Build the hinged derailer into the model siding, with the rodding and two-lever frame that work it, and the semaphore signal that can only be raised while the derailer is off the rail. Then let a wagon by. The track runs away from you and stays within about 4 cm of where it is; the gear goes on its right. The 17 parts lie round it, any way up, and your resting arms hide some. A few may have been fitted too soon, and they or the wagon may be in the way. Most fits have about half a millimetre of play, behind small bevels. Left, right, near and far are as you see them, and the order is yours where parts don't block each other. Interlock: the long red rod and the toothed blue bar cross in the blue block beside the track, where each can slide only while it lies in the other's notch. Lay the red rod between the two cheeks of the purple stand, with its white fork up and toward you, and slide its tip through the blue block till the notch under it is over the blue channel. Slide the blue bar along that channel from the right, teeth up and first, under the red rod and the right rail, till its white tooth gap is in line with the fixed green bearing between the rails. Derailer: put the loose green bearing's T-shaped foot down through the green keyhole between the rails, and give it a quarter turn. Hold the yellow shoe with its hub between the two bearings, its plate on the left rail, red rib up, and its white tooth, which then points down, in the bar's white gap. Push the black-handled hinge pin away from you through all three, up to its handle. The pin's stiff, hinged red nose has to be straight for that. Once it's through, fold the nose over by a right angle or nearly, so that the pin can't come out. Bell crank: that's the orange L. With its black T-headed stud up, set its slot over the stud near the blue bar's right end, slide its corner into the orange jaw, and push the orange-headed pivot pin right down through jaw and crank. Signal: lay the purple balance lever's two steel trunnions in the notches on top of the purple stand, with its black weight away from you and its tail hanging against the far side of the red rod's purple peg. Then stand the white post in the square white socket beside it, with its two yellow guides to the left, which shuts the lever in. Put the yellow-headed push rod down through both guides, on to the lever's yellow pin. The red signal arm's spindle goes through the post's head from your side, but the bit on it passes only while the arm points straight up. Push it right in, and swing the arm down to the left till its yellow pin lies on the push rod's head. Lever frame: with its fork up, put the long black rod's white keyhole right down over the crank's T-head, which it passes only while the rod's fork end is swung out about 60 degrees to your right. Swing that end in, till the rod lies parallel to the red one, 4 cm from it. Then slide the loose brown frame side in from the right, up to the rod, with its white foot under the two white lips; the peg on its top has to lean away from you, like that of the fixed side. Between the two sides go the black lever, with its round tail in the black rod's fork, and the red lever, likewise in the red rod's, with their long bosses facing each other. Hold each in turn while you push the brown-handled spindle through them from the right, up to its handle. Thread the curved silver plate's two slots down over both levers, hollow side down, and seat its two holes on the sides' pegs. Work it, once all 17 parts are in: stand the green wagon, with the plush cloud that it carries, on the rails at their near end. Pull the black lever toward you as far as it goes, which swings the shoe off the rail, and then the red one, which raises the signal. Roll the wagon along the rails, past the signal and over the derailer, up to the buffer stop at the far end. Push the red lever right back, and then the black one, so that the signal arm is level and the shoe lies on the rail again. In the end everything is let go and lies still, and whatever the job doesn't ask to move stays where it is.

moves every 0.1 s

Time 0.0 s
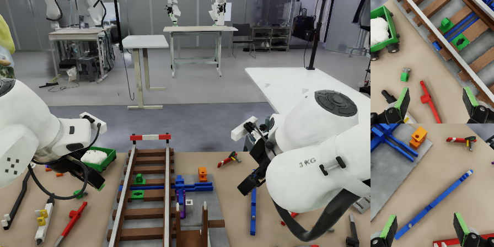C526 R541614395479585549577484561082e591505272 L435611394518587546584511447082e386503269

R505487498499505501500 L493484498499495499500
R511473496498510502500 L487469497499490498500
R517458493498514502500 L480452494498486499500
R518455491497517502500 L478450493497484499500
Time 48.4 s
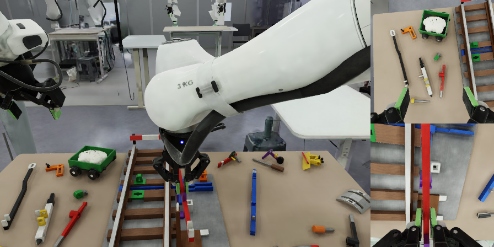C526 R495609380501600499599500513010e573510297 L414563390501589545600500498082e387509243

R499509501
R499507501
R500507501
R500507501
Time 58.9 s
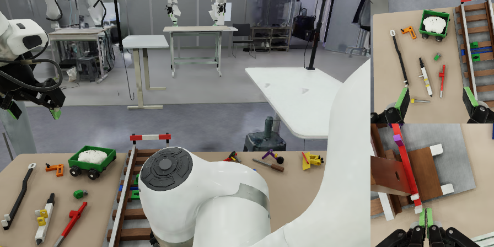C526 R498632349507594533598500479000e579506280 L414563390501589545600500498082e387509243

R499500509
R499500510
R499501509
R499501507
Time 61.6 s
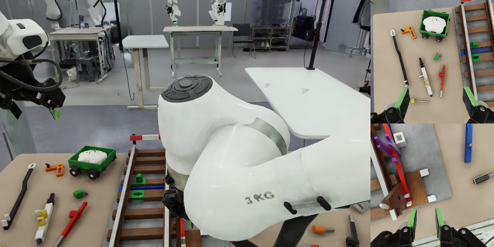C526 R506611357507596526598498478028e589505272 L414563390501589545600500498082e387509243

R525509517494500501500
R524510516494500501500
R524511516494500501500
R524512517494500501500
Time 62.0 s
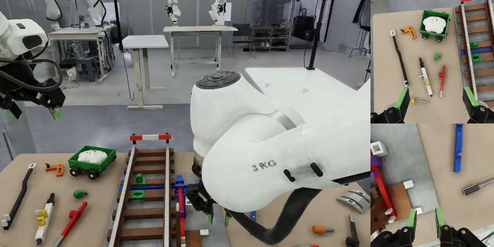C526 R517615364507598517597497478028e589505274 L414563390501589545600500498082e387509243

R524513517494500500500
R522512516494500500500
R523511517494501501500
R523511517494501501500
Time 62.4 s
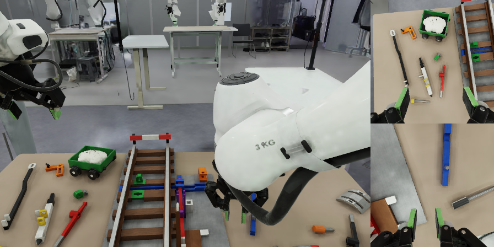C526 R528620371506599509597496477028e589505279 L414563390501589545600500498082e387509243

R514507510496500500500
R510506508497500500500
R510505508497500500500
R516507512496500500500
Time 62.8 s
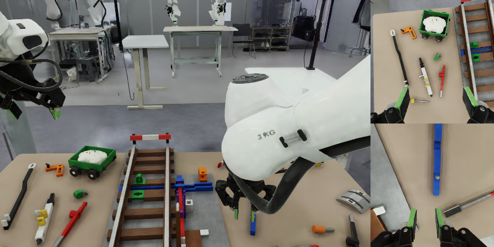C526 R533623374506600504597495477028e588505282 L414563390501589545600500498082e387509243

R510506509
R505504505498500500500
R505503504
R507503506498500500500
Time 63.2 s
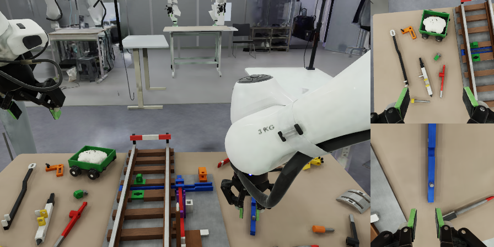C526 R537624376506600501597494477028e587505284 L414563390501589545600500498082e387509243

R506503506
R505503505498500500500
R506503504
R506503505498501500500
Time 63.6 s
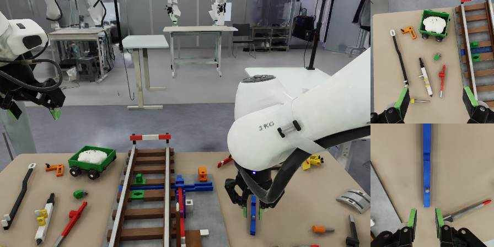C526 R539625378506600499597494477028e587505286 L414563390501589545600500498082e387509243

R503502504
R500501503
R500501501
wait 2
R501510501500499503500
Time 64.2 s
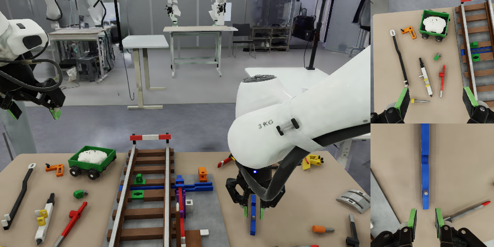C526 R539626379505600498597494477028e586506287 L414563390501589545600500498082e387509243

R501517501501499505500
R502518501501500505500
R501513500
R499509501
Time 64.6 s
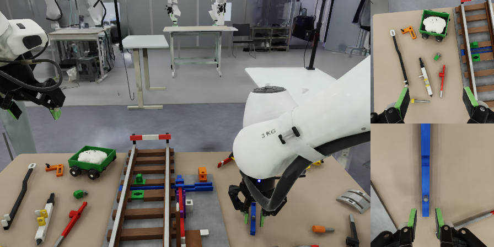C526 R540632378500600499597499477028e586506288 L414563390501589545600500498082e387509243

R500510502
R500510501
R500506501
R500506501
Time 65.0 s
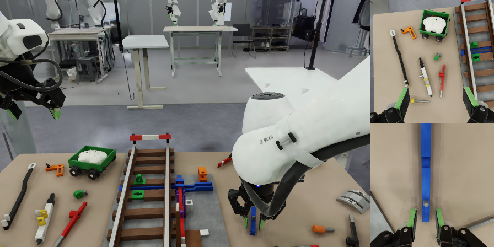C526 R540635378501600499597499477028e585506290 L414563390501589545600500498082e387509243

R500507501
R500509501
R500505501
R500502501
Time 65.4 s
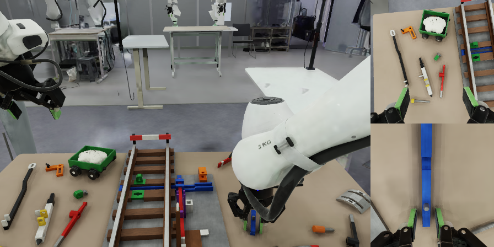C526 R540637378501600499597499477028e584507292 L414563390501589545600500498082e387509243

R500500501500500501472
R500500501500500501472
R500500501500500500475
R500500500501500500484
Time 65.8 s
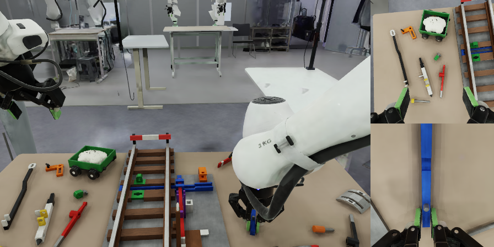C526 R540637379500600499597500477012e584507292 L414563390501589545600500498082e387509243

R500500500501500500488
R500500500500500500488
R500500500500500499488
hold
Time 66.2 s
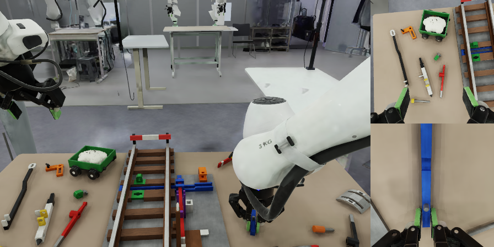C526 R540637379500600499597500477012e584506291 L414563390501589545600500498082e387509243

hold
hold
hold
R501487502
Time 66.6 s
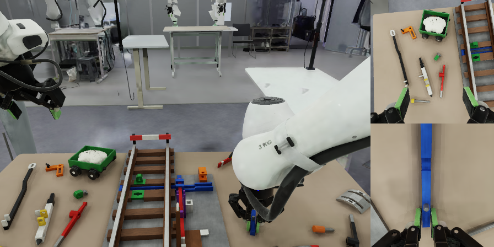C526 R540637379500600499597500477012e585506291 L414563390501589545600500498082e387509243

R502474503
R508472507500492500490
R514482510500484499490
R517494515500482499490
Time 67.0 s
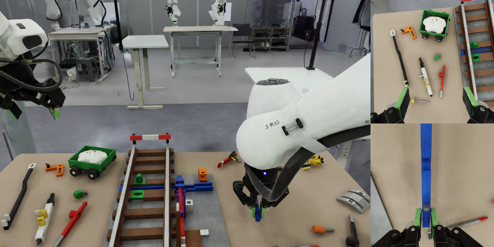C526 R543628382501600500600499492012e587506288 L414563390501589545600500498082e387509243

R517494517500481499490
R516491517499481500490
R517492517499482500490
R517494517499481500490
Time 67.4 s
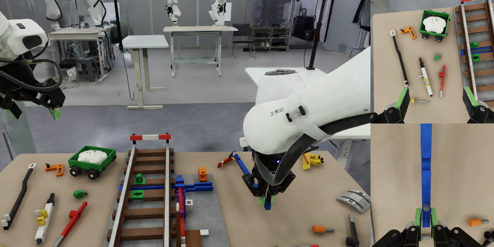C526 R550625389502600499598498521012e587506290 L414563390501589545600500498082e387509243

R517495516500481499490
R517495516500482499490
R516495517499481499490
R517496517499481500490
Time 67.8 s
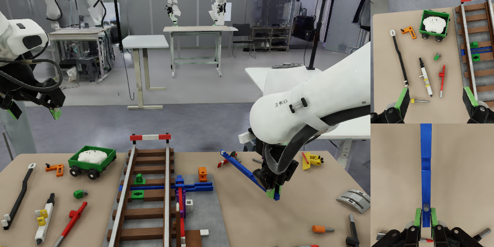C526 R557623396503600500588497548012e587507293 L414563390501589545600500498082e387509243

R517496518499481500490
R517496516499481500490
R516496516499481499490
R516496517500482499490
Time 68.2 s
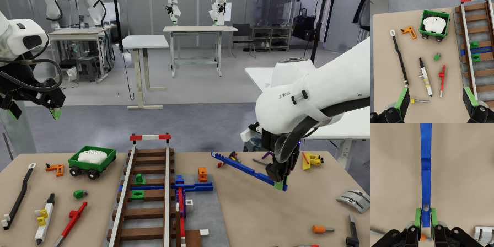C526 R564622403505600500570497571012e587508297 L414563390501589545600500498082e387509243

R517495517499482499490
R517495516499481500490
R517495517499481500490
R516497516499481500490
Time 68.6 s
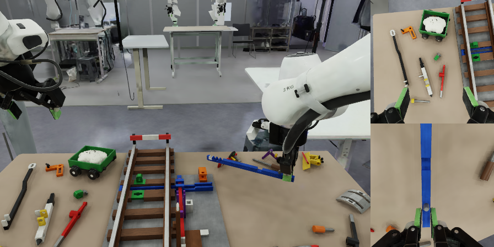C526 R571620410506600500547497588013e587509300 L414563390501589545600500498082e387509243

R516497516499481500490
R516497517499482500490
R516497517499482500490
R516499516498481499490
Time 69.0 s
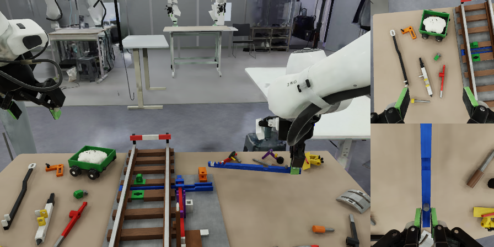C526 R578619417507600500521498598013e586510305 L414563390501589545600500498082e387509243

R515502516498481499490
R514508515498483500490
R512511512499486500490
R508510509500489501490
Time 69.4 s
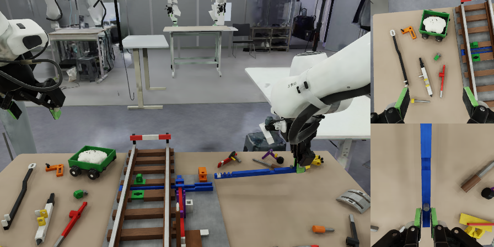C526 R583623422508600500497501600013e586513310 L414563390501589545600500498082e387509243

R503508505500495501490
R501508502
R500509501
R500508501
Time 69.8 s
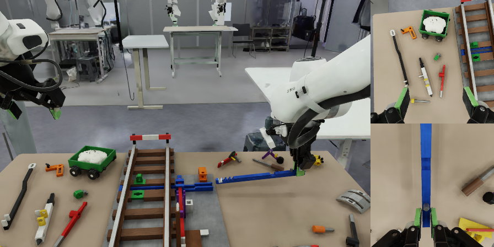C526 R584626423508600499495501600012e586514313 L414563390501589545600500498082e387509243

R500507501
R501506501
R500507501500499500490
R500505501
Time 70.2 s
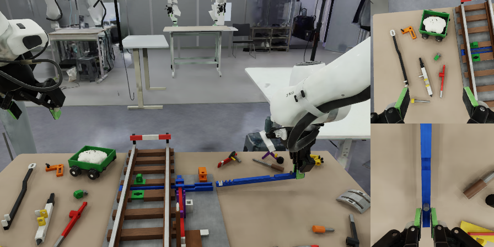C526 R584629423508600499494501600012e585515314 L414563390501589545600500498082e387509243

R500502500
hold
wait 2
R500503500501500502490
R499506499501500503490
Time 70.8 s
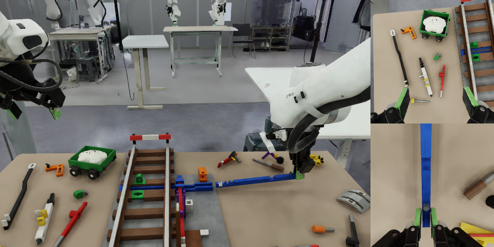C526 R584630423507600500494500600013e585515314 L414563390501589545600500498082e387509243

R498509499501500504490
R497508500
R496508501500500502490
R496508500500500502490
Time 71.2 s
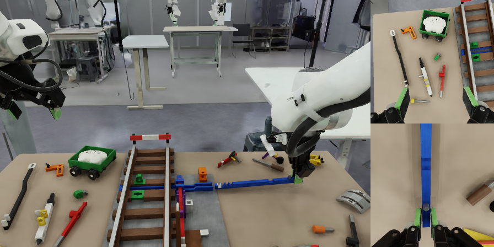C526 R583633423504600500494500600013e585515315 L414563390501589545600500498082e387509243

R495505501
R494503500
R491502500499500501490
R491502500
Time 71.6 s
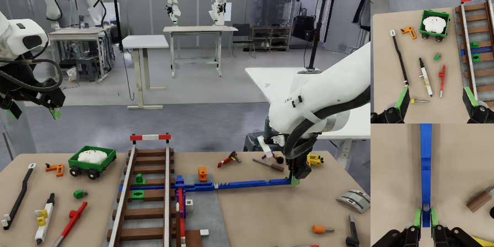C526 R581634423502600500494500600013e585515315 L414563390501589545600500498082e387509243

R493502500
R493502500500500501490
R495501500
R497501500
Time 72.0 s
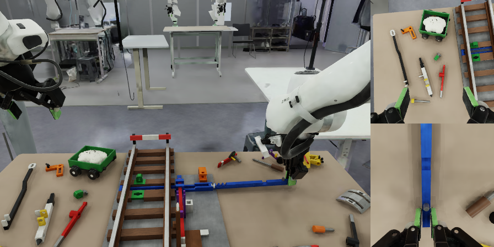C526 R579634423502600500494500600012e585516316 L414563390501589545600500498082e387509243

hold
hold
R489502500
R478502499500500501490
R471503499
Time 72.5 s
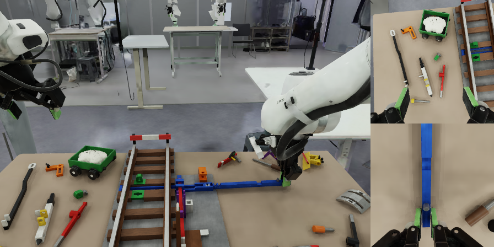C526 R573635422501600500494500600012e583516316 L414563390501589545600500498082e387509243

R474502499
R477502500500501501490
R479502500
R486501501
